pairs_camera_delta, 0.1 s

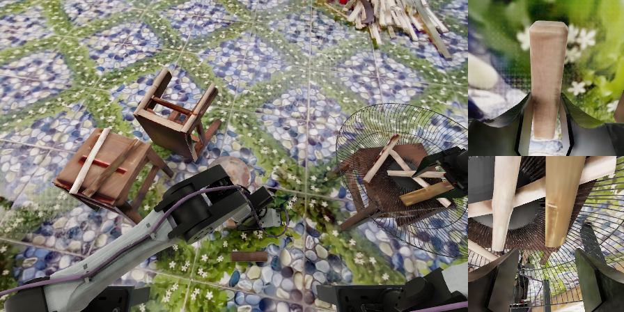R 541 80 594, 3 52 85, 30 81 -50, 65. L 44 260 822, 29 47 84, 1 87 -49, 29. Camera 875, 0 -47 -88

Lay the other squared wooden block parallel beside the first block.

R: position x=+2 y=+9 z=-2 rotation rx=-2.1 ry=+0.3 rz=+1.2 grip=+1 | L: position x=+0 y=+0 z=+0 rotation rx=+0.0 ry=-0.2 rz=-0.1 grip=-29
